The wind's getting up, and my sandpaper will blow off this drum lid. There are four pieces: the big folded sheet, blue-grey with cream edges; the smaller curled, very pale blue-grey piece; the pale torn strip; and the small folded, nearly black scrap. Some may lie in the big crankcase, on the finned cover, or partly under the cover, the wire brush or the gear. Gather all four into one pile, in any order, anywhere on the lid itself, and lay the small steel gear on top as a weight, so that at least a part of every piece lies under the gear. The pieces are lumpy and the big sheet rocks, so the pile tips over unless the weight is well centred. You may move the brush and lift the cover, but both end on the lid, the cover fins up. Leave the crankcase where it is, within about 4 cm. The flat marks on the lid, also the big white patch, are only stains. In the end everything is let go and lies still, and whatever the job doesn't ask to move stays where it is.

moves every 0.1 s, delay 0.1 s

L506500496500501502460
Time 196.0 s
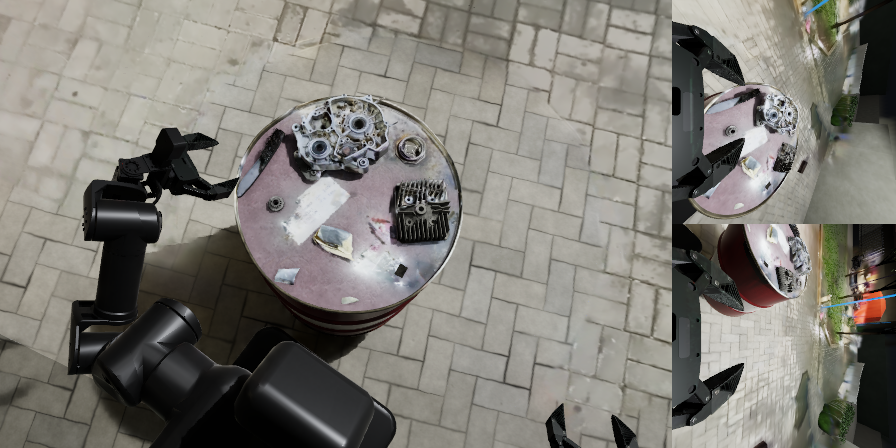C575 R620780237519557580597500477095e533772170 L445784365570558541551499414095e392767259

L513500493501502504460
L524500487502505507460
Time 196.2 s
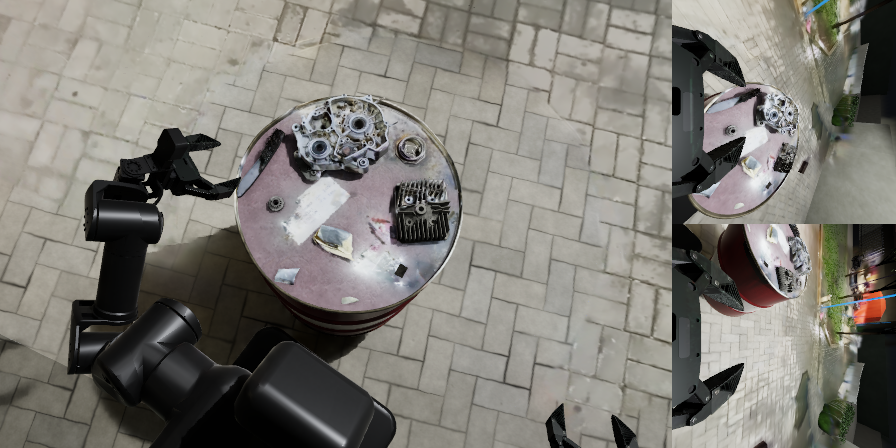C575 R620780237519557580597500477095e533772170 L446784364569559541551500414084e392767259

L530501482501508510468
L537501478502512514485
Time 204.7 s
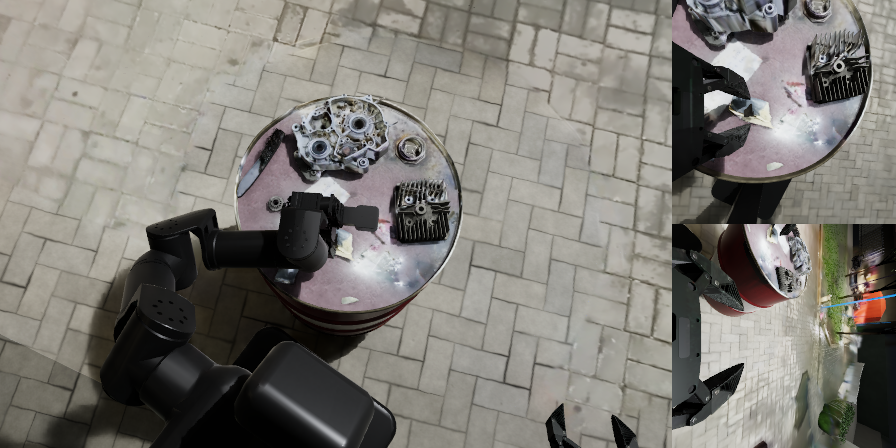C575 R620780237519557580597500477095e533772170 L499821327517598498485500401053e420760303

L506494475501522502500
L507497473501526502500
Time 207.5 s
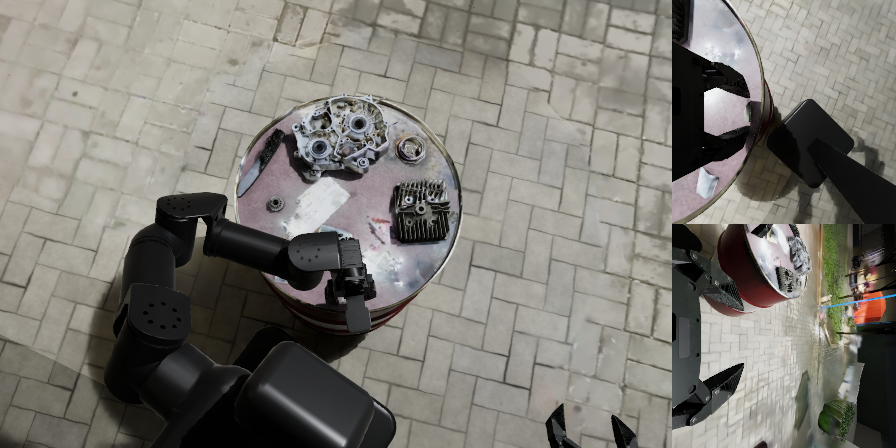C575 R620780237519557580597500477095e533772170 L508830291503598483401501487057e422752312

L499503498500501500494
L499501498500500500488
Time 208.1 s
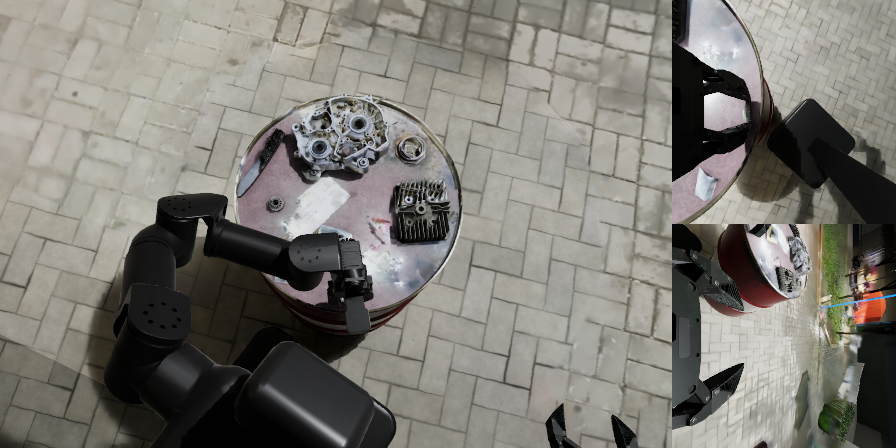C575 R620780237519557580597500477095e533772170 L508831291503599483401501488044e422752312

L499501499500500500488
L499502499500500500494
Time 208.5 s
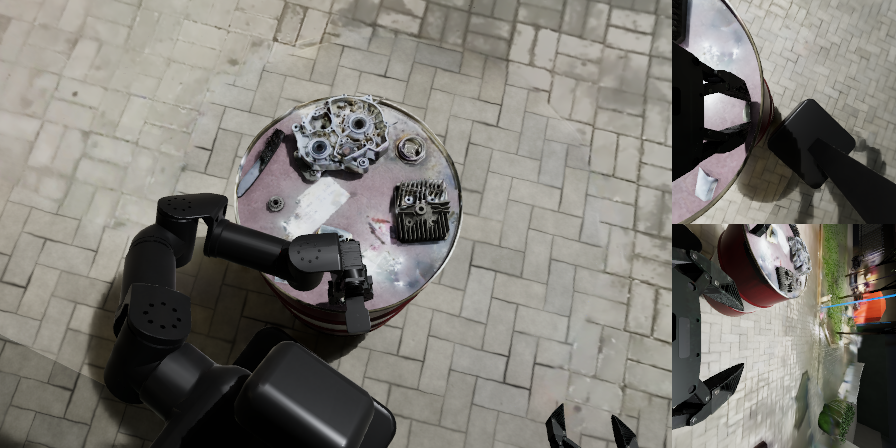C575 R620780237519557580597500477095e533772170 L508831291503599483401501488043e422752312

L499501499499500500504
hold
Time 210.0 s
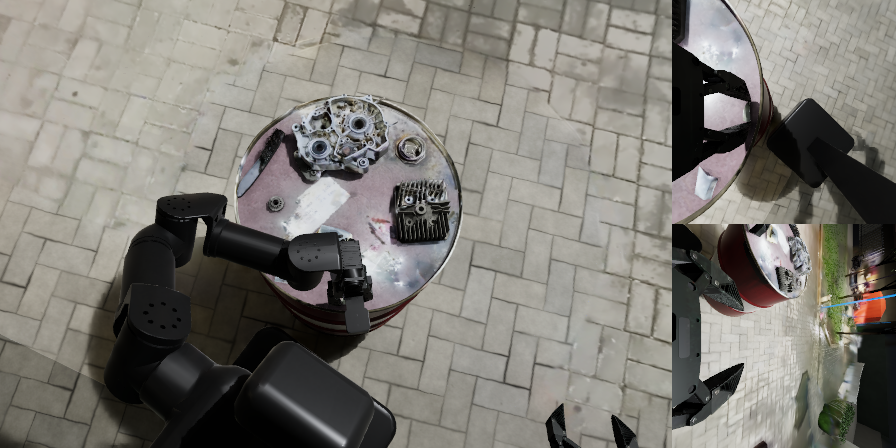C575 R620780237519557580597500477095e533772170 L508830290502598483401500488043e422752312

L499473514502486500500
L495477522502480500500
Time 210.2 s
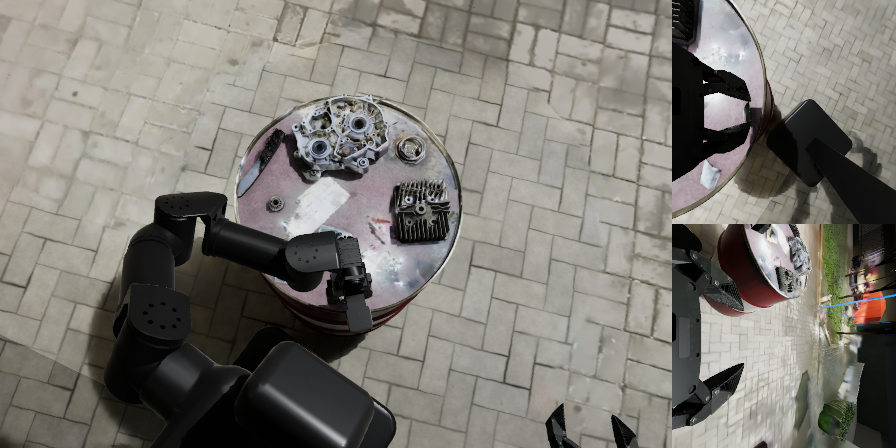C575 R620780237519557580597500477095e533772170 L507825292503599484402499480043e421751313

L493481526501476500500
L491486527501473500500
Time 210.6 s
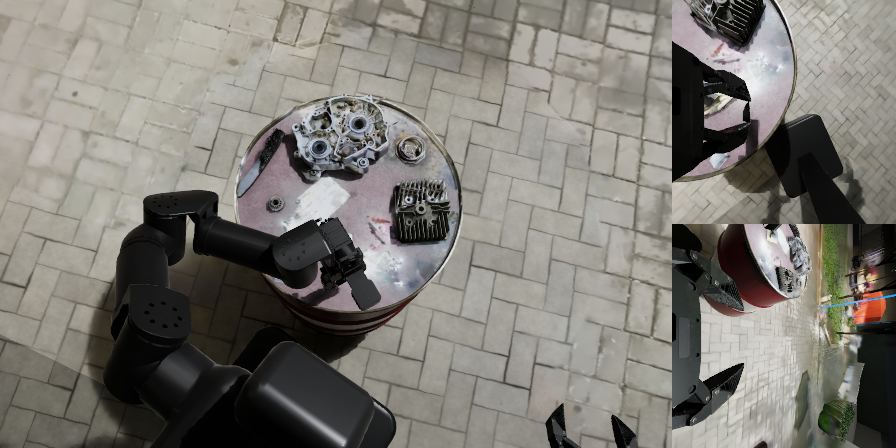C575 R620780237519557580597500477095e533772170 L504819303508599488415500447043e418750313

L492495527501472499500e497498501
L492497526499473499500e498499501
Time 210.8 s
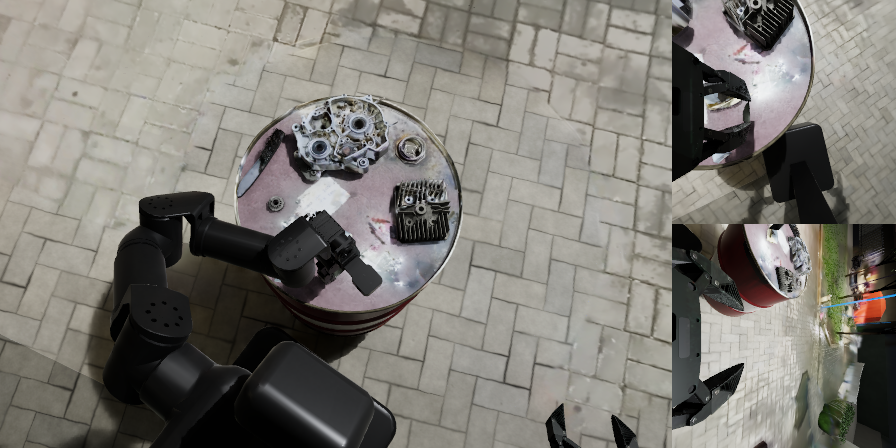C575 R620780237519557580597500477095e533772170 L502818308510599491427501431043e416751312

L491497529500473499500
L491498531500473498500
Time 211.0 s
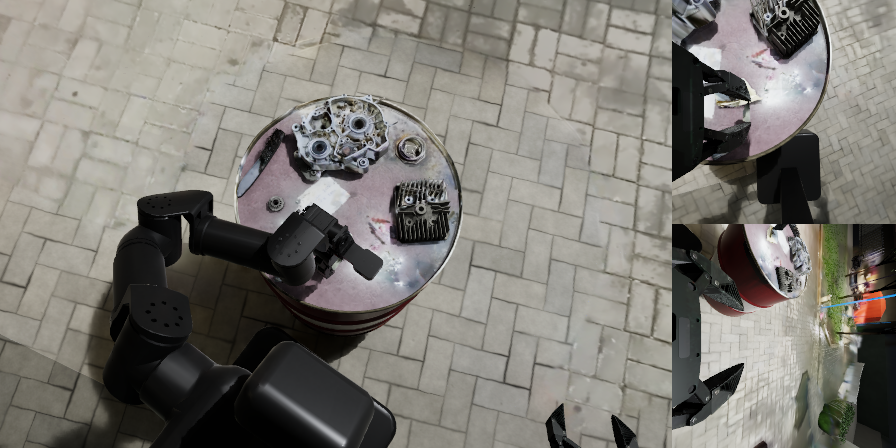C575 R620780237519557580597500477095e533772170 L500818314512599493442501419043e416751312

L491499529499474498500
L491500528498478498500
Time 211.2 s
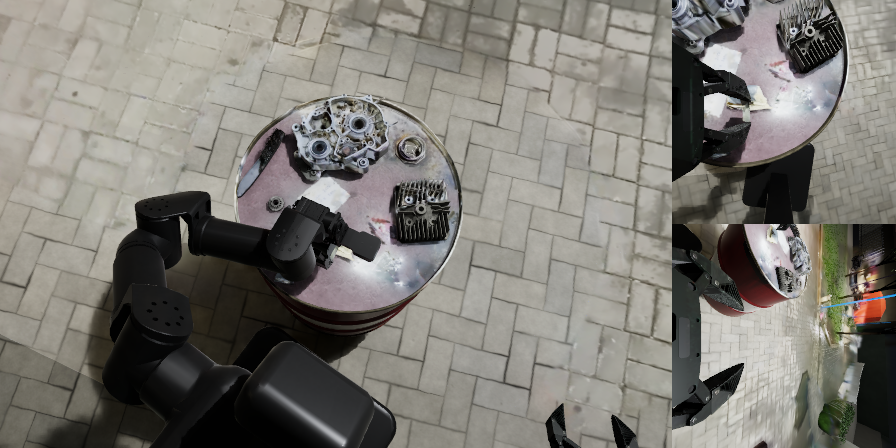C575 R620780237519557580597500477095e533772170 L498818320515599496459502409043e416752311

L493500526498482498500
L494504520499488499500
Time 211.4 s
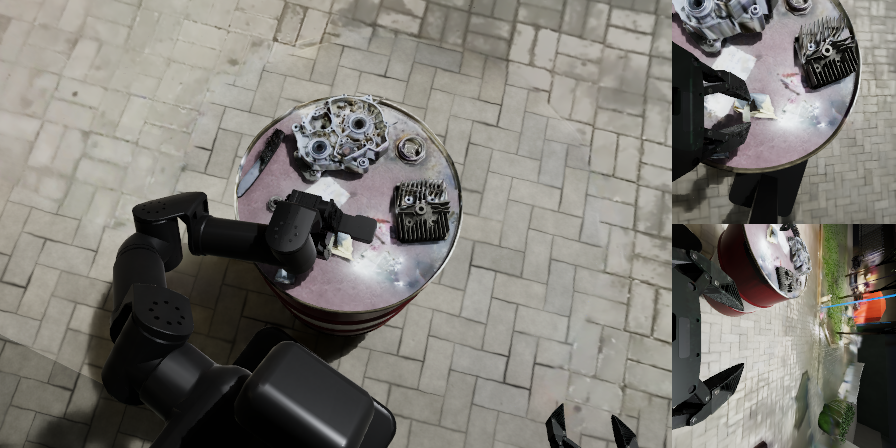C575 R620780237519557580597500477095e533772170 L496818326516599497472502404043e415753310

L496507513500494499500
L498505505e499508492
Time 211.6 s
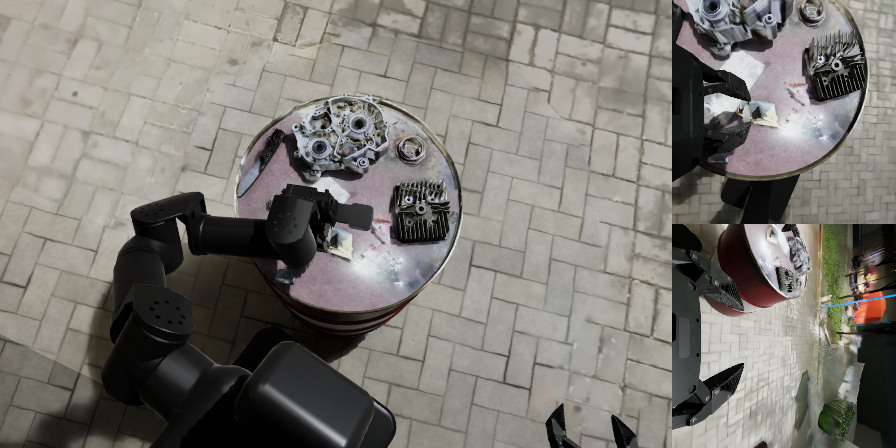C575 R620780237519557580597500477095e533772170 L495819330517599498479502402043e415754309

L500501501e501506494
L501500498
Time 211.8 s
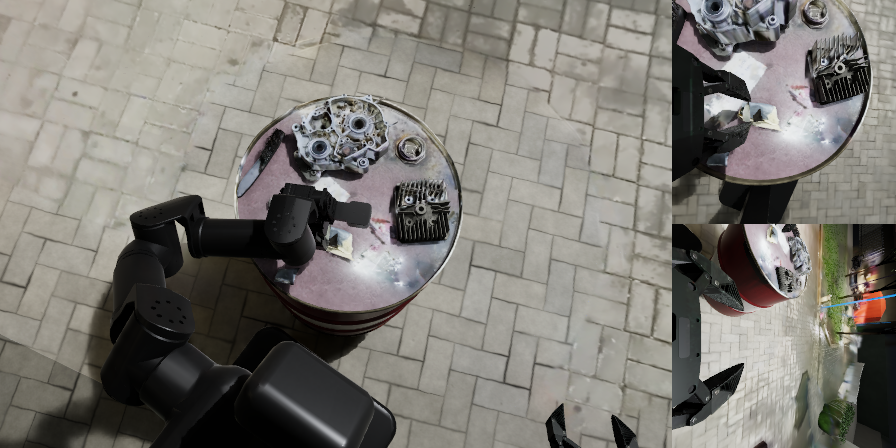C575 R620780237519557580597500477095e533772170 L495820331517599499480502402043e415755308

hold
hold
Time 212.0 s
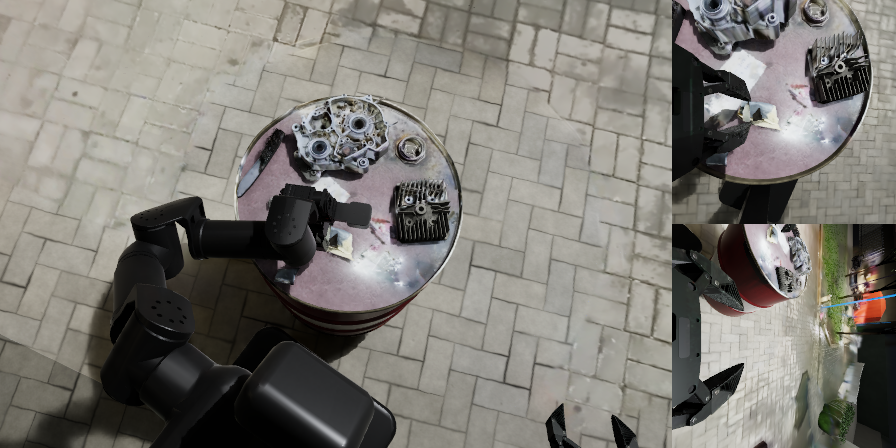C575 R620780237519557580597500477095e533772170 L495820331517598498480502402043e415755307

hold
hold
hold
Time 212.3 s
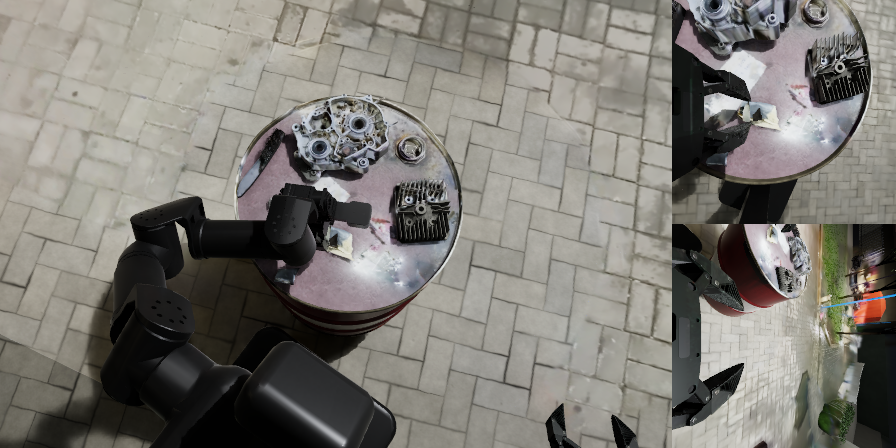C575 R620780237519557580597500477095e533772170 L495820331517598498481502402043e415756307

hold
L500505499499498500490
L500510499499496500490
L499513499500496500490
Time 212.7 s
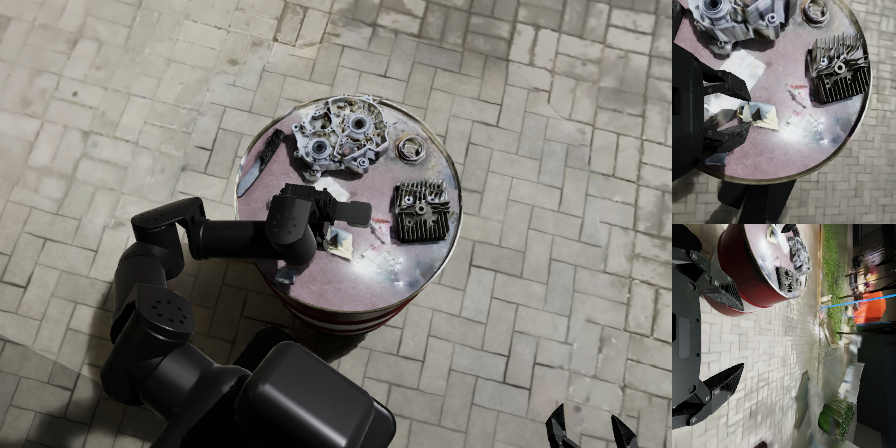C575 R620780237519557580597500477095e533772170 L495821330518598498482501402043e415756306

L499513499
L499508499500500500514
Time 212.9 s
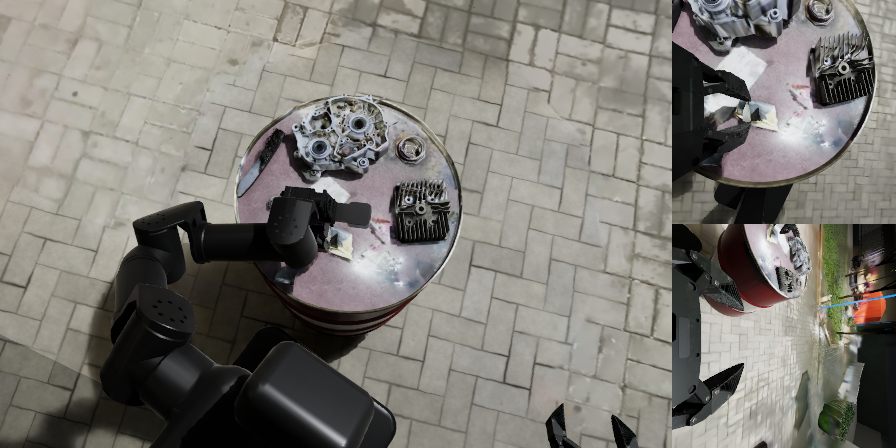C575 R620780237519557580597500477095e533772170 L495823330518598499484501401043e415758305

L499503500499500500507
L499501501500500500505e502503496
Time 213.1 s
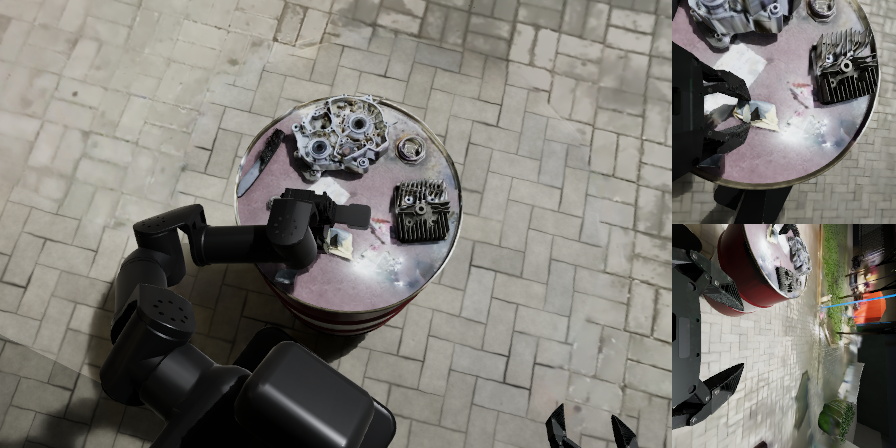C575 R620780237519557580597500477095e533772170 L495825330518598498484501401050e415758304

Le502503497
L499502498
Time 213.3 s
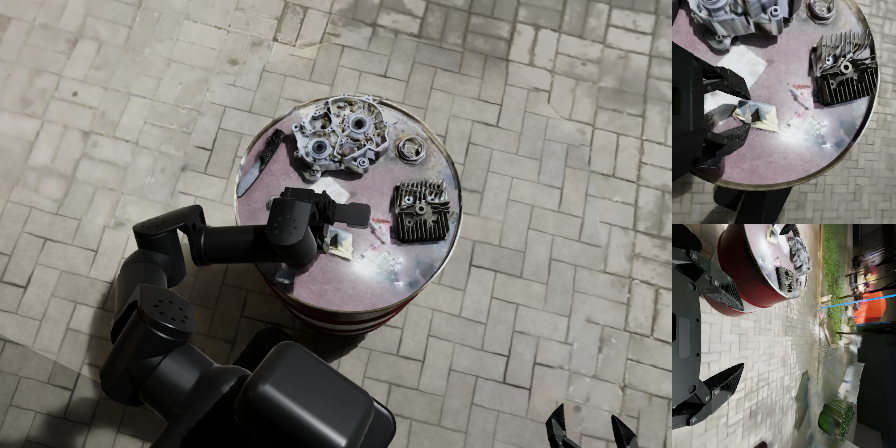C575 R620780237519557580597500477095e533772170 L495825330518598498484501401050e415759303

L500500500
hold
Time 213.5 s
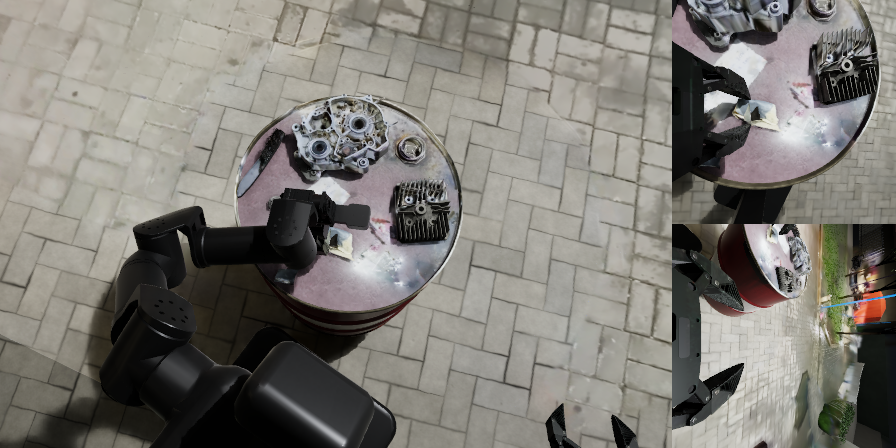C575 R620780237519557580597500477095e533772170 L495825330518598498484501401050e415759303

hold
hold
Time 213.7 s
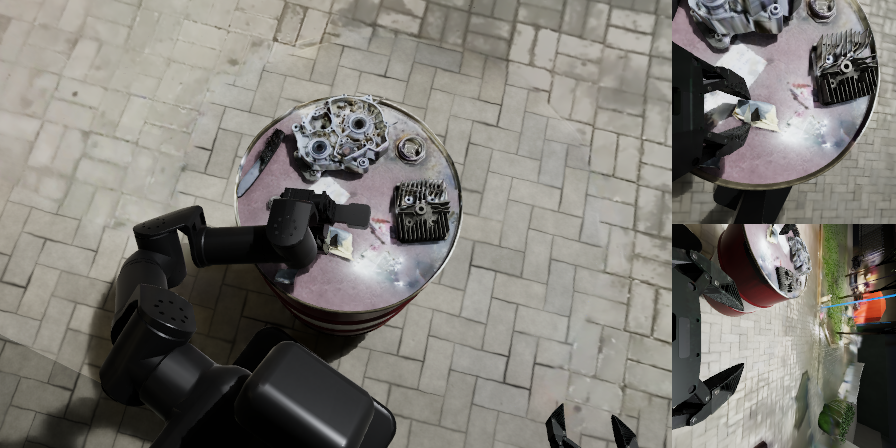C575 R620780237519557580597500477095e533772170 L495825330518598498484501401050e415759303

hold
L499494499500501501511
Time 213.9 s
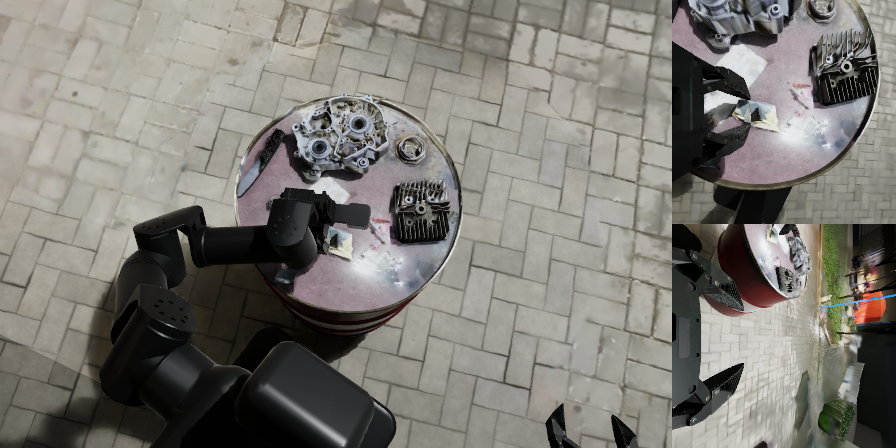C575 R620780237519557580597500477095e533772170 L495825330518598498484501401050e415759303

L499488499500503501511
L495485497500510501508
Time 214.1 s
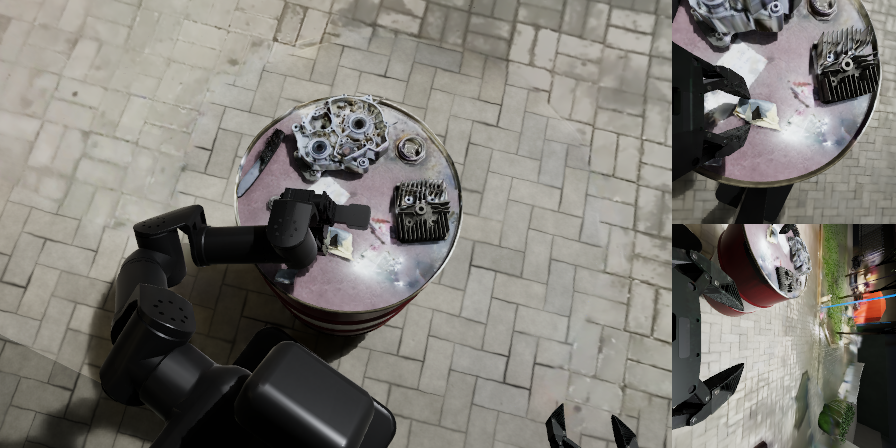C575 R620780237519557580597500477095e533772170 L494823329517599497483500401054e415758304

L490487492500515501500
L485492487500521501500
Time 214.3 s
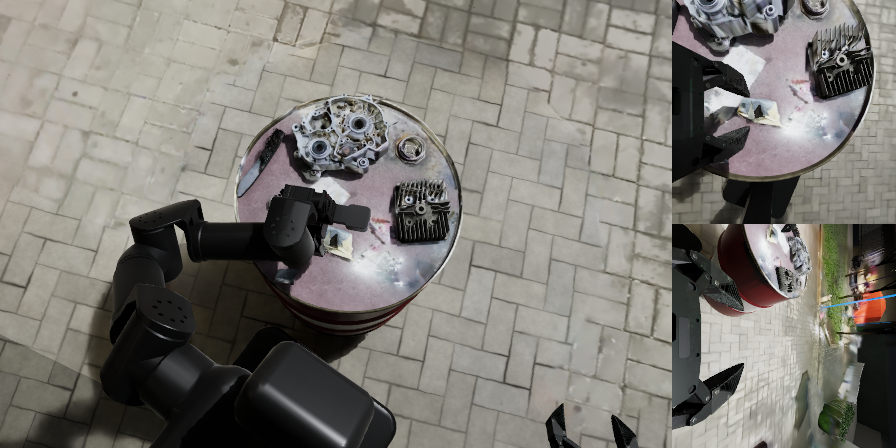C575 R620780237519557580597500477095e533772170 L493821329516599496475500403059e413756306

L483496484499525501500
L481499485498527502500
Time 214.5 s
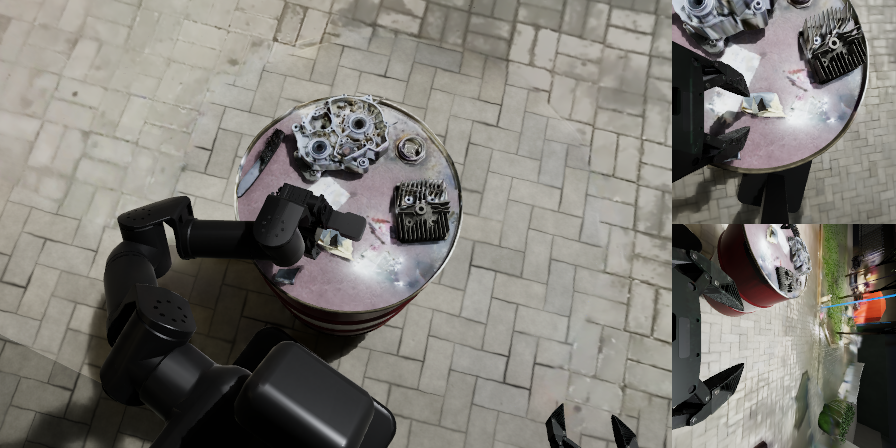C575 R620780237519557580597500477095e533772170 L491819325514599493459500409059e408753307

L483499488498527501500
L484499488498527500500
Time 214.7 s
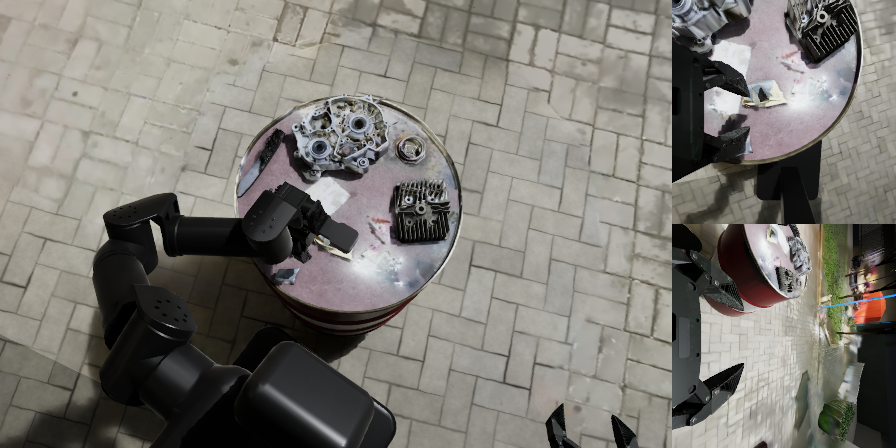C575 R620780237519557580597500477095e533772170 L487819322511599489441497419059e403750308

L484499489498527499500
L484499489497527499500
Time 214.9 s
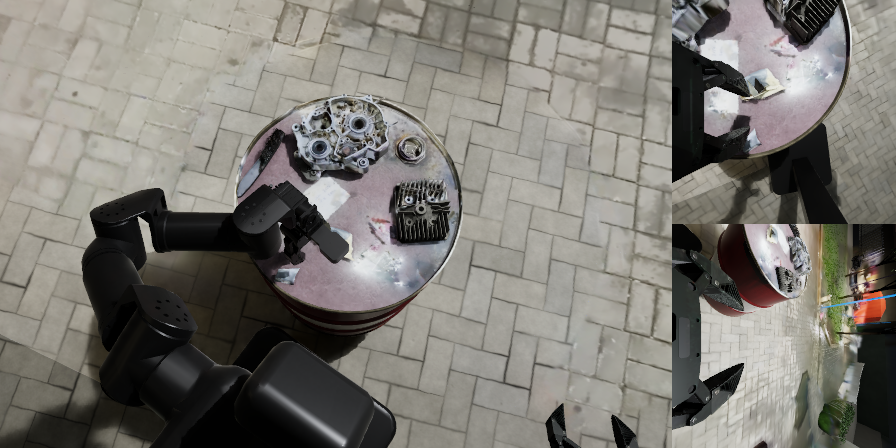C575 R620780237519557580597500477095e533772170 L484819319509598485426496433059e398746308

L484499490497527499500
L484499491497526498500
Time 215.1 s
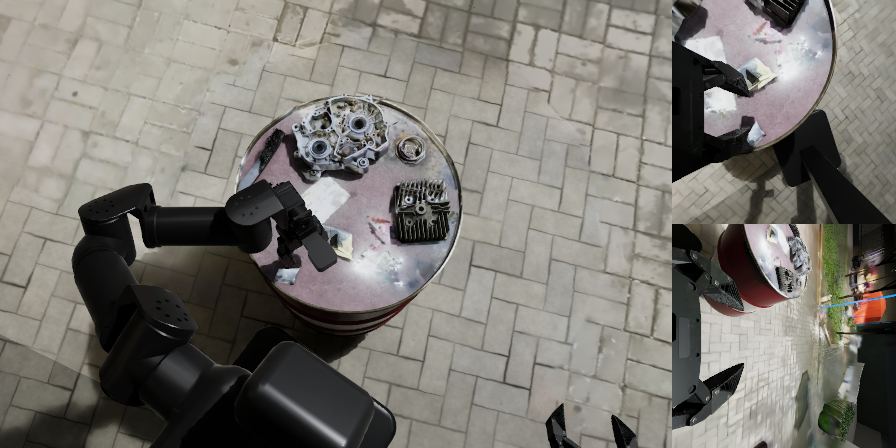C575 R620780237519557580597500477095e533772170 L481819316506598480414495449059e395743309

L484500490497526498500
L483501488496526497500
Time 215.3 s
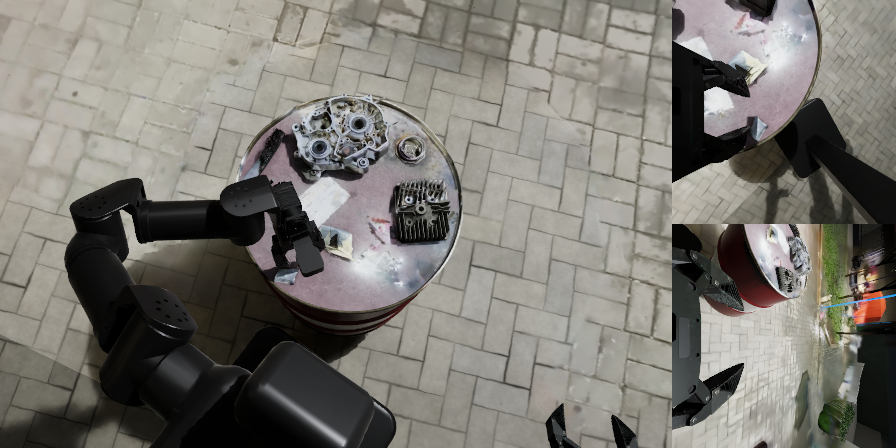C575 R620780237519557580597500477095e533772170 L478819313504597477406496467059e393740310

L483501487495525497500
L484503489496521497500
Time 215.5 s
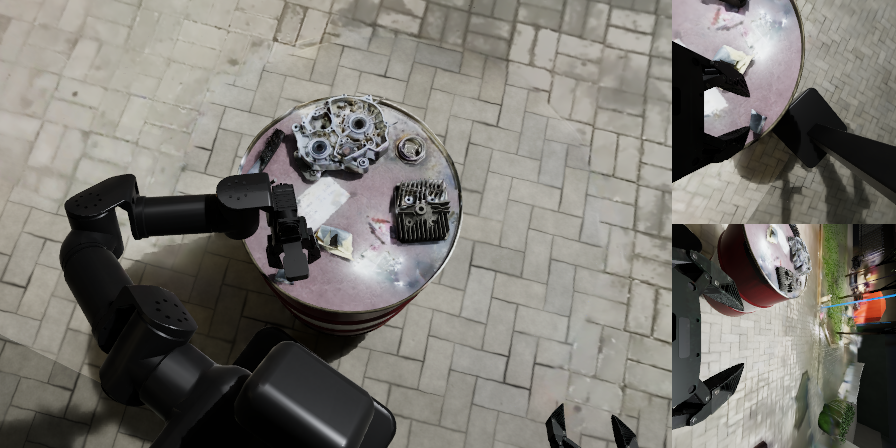C575 R620780237519557580597500477095e533772170 L475819310501596473401498486059e392738310

L486505490497517498500
L489508492498511499500
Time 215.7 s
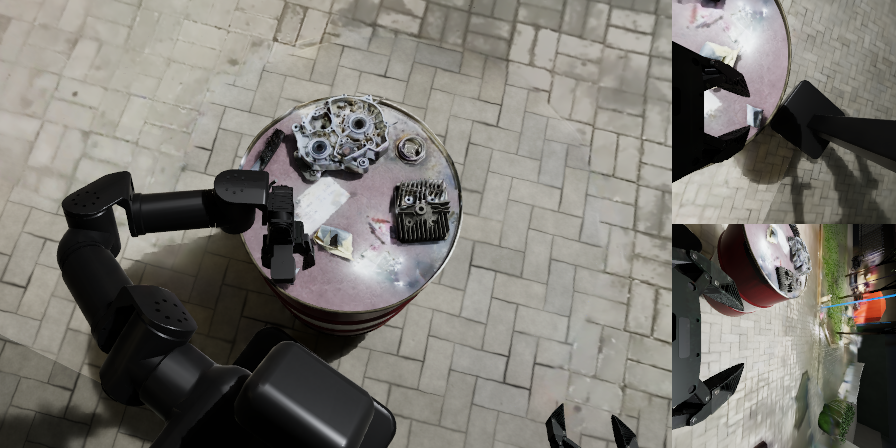C575 R620780237519557580597500477095e533772170 L472820308499596471400499501059e391737311

L493510495499506499500
L497506498
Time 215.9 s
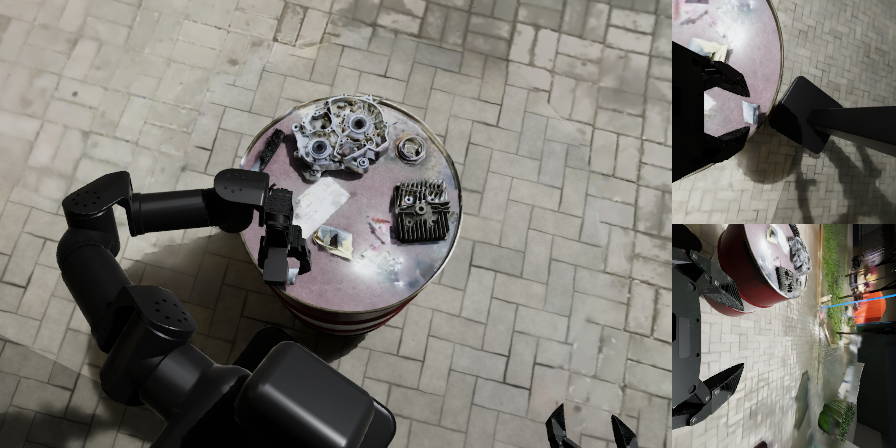C575 R620780237519557580597500477095e533772170 L470821306498595470400500508059e391737311

L498503499
hold
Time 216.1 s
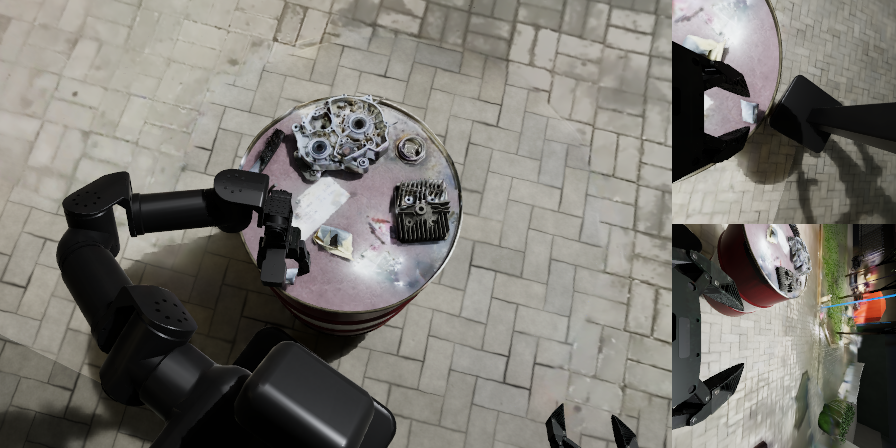C575 R620780237519557580597500477095e533772170 L469822306498595469400501509059e391737311

hold
L500504500500504500500
L499507500500508500500
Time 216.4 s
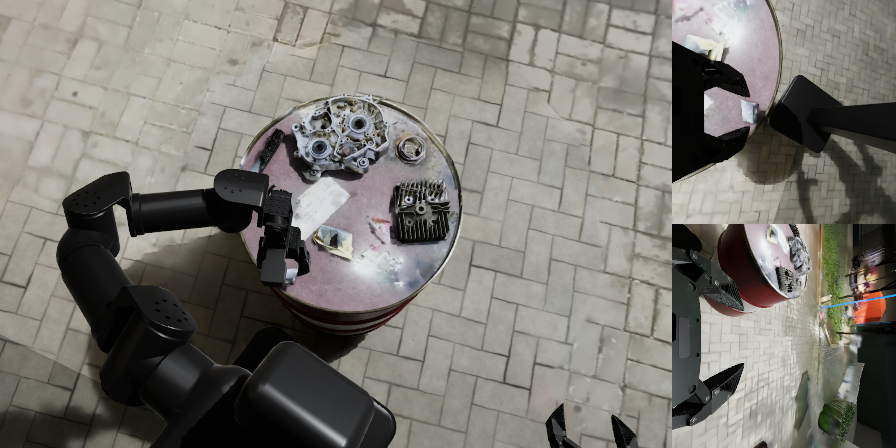C575 R620780237519557580597500477095e533772170 L469823306497595469401500510059e391737311

L500508501500510500500
L501508502500512500500
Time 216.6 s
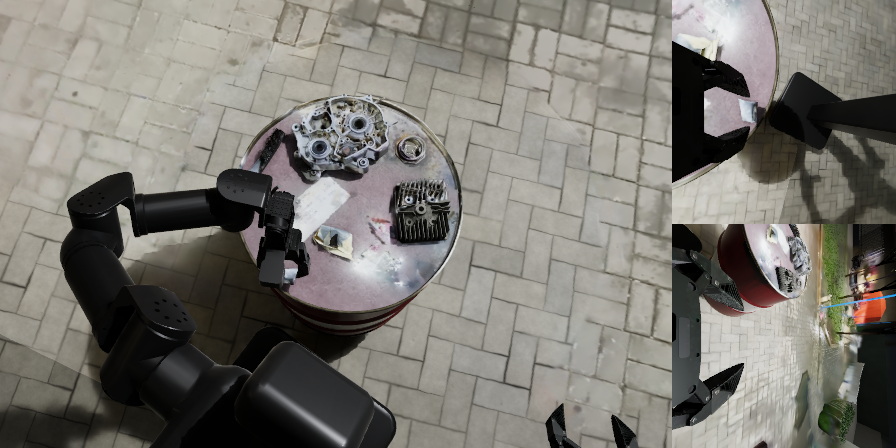C575 R620780237519557580597500477095e533772170 L468825306495595470402500519059e393739311

L501510501500511500500
L501512501500510500500
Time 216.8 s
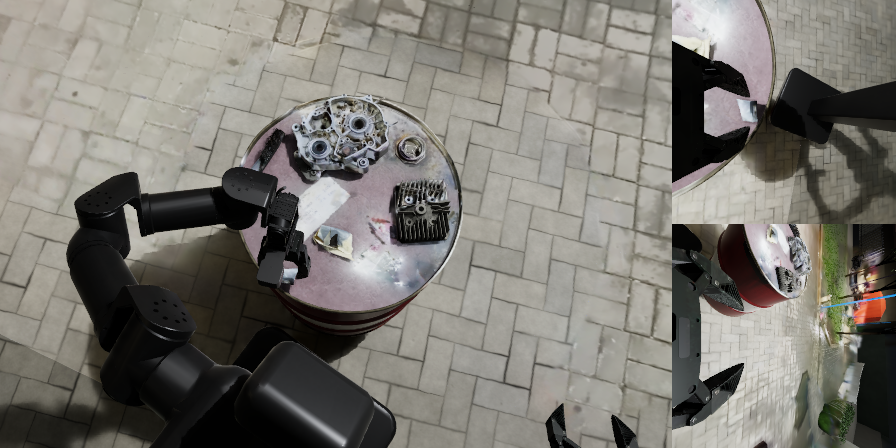C575 R620780237519557580597500477095e533772170 L468826306493595470403500525059e395740311

L501512501500505500500
L502512501
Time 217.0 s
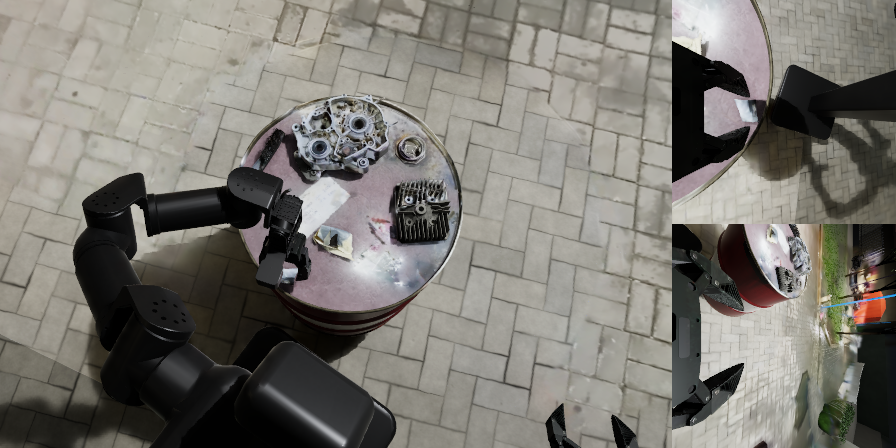C575 R620780237519557580597500477095e533772170 L468829306491595470405500531059e397742312

L501507500500500500460
L500502499499500500460
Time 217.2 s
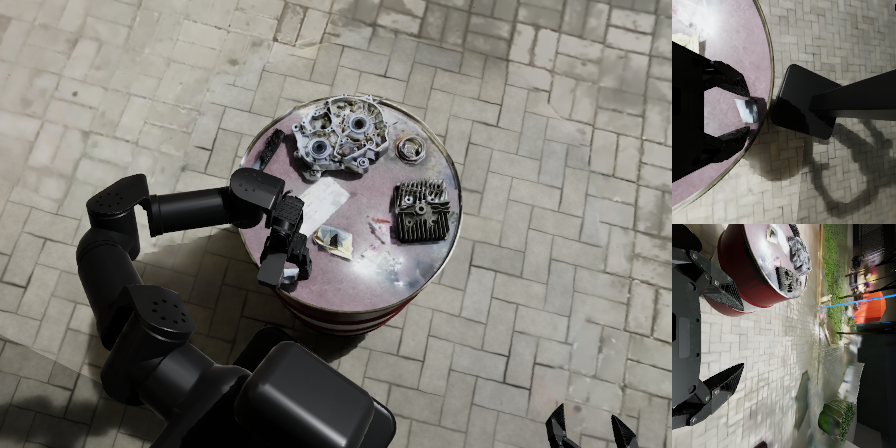C575 R620780237519557580597500477095e533772170 L469831306491595471405500531056e398742311

L500500499500500500460
L501500500500500500460
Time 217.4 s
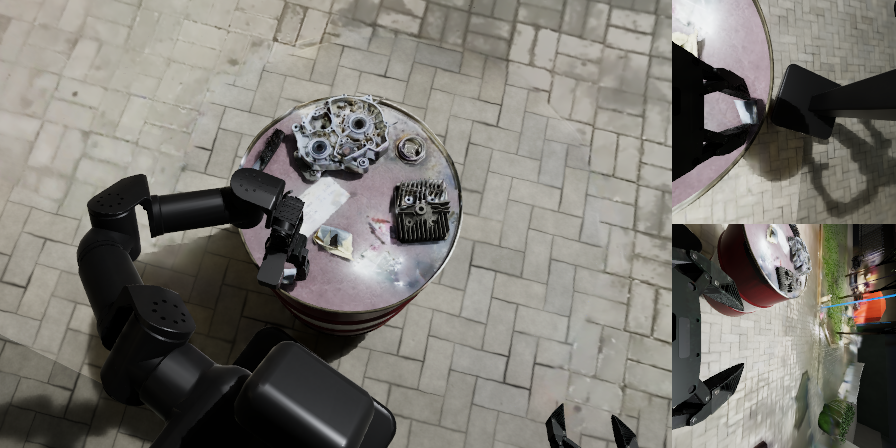C575 R620780237519557580597500477095e533772170 L469831306491595470405500531047e398743311

L501500500500500500460
L500500500500500500460
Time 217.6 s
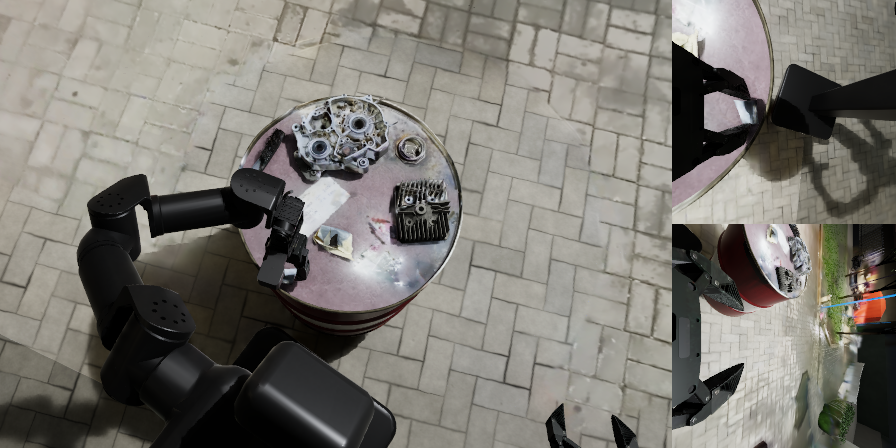C575 R620780237519557580597500477095e533772170 L469831306491595470405500531047e398743311

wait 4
L500491500
L501482500500501499490
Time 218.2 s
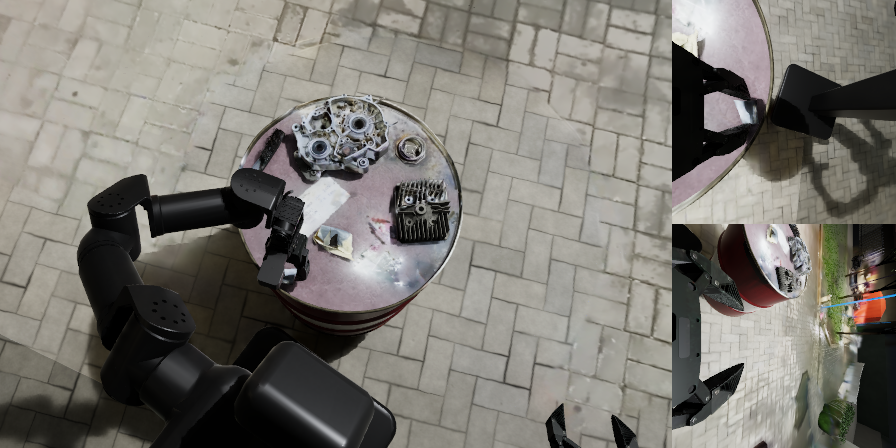C575 R620780237519557580597500477095e533772170 L469831306491595470405500531047e398742311

L510473508500506498490
L518470516501511498490
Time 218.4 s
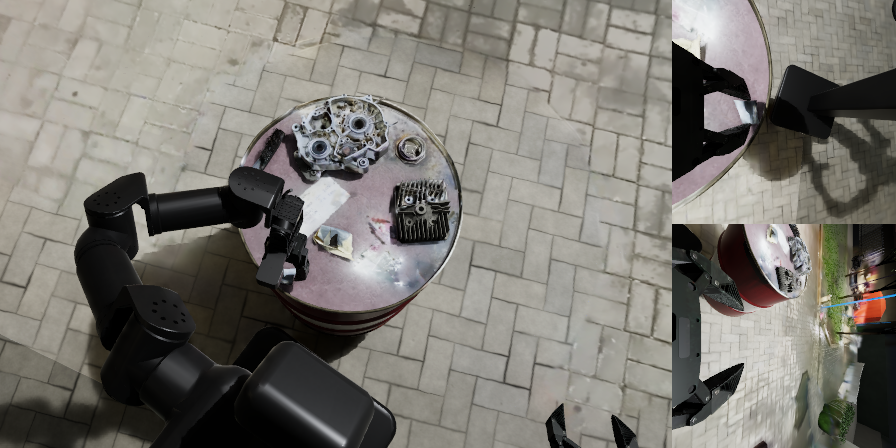C575 R620780237519557580597500477095e533772170 L469827306490595470406501533047e398741312

L532474526502516496490
L538480531501520496490
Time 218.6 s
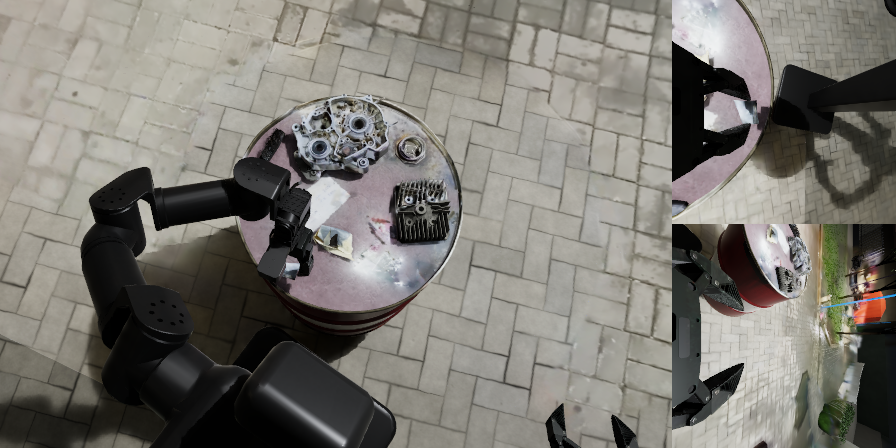C575 R620780237519557580597500477095e533772170 L473821309489595472409502542047e403742314

L542488533501520497490e562494522
L543492535501520497490e567487520
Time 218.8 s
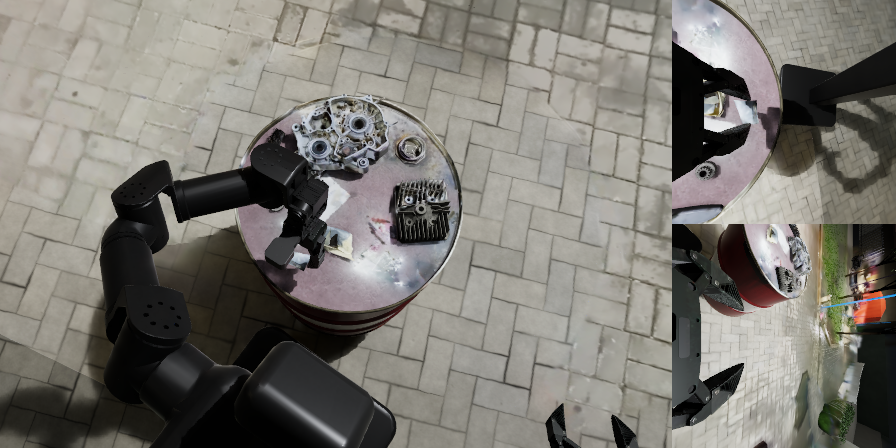C575 R620780237519557580597500477095e533772170 L480818314487595473417504555047e414742318

L537495533501517498490
L535498530501513498490
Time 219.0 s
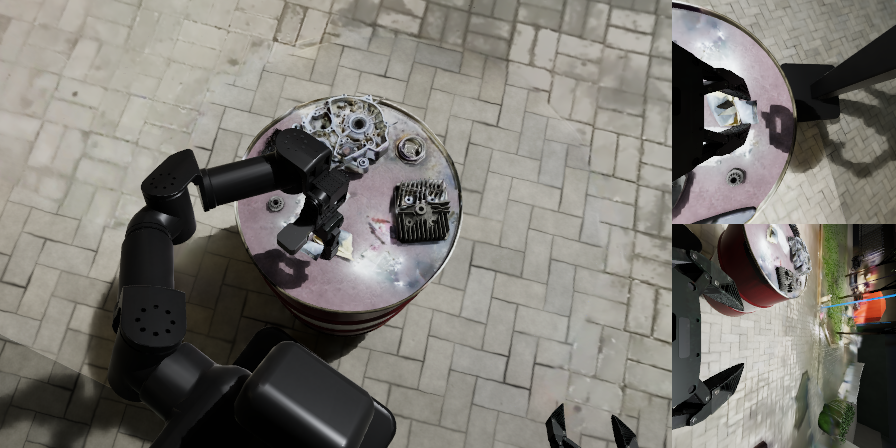C575 R620780237519557580597500477095e533772170 L488817321485596476426506567047e427740321

L524504521501508499490
L517507514500503500490e535487501
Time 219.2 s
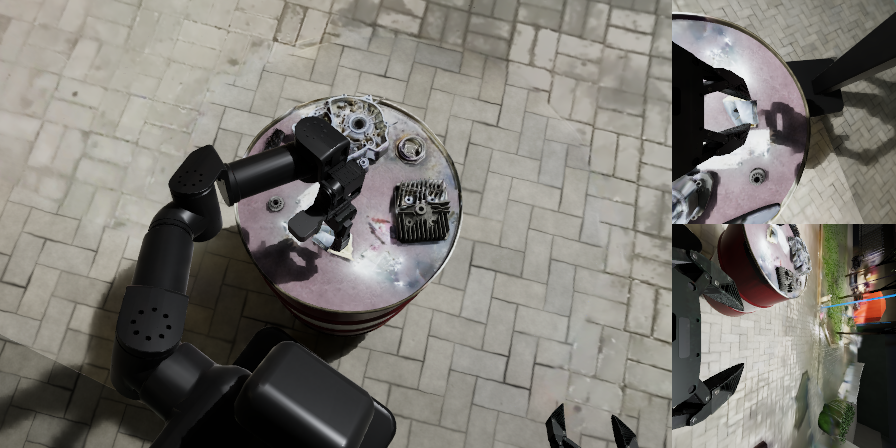C575 R620780237519557580597500477095e533772170 L494817326484596478432506573047e438738322

L507505506e517489503
L501499506
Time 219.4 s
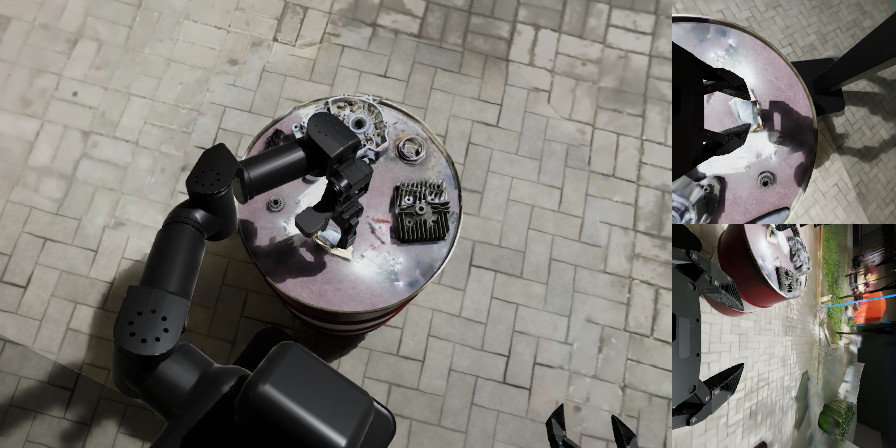C575 R620780237519557580597500477095e533772170 L497819327484596477433507574047e444737322

hold
hold
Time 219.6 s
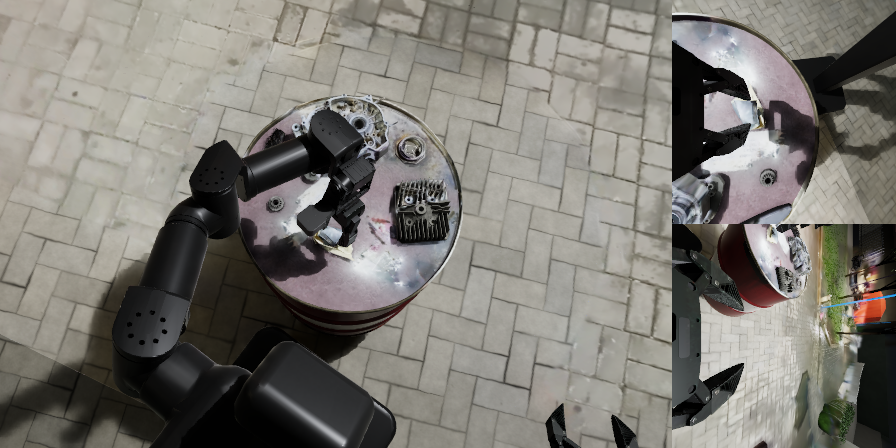C575 R620780237519557580597500477095e533772170 L497819328484596478433506574047e445736322

hold
L500506501
L500512501500499499490
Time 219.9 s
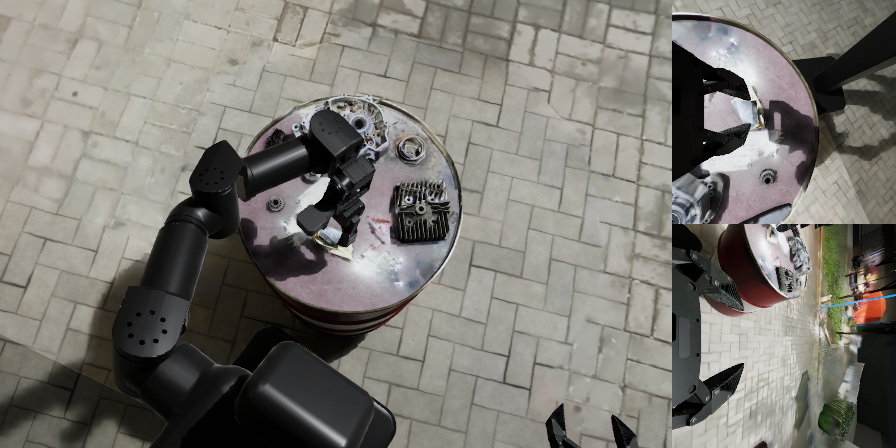C575 R620780237519557580597500477095e533772170 L497819328483596478433506574047e446736322

L501512499
L501511498e503499500
